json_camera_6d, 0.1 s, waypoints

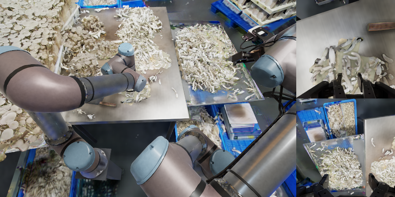R 405 -148 666, 4 4 100, -100 -7 5, 88. L -109 -85 1037, 0 50 87, -96 -26 15, 37. Camera 931, 0 -50 -87
{"right": {"position": [0.405, -0.148, 0.666], "rotation": [-0.077, 0.996, -0.036, -0.996, -0.075, 0.046], "gripper": 0.088}, "left": {"position": [-0.109, -0.085, 1.037], "rotation": [-0.294, 0.827, -0.479, -0.956, -0.256, 0.146], "gripper": 0.037}}

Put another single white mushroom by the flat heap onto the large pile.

{"right": {"position": [0.405, -0.148, 0.665], "rotation": [-0.077, 0.996, -0.036, -0.996, -0.075, 0.046], "gripper": 0.088}, "left": {"position": [-0.111, -0.070, 1.031], "rotation": [-0.311, 0.824, -0.474, -0.950, -0.270, 0.154], "gripper": 0.037}}
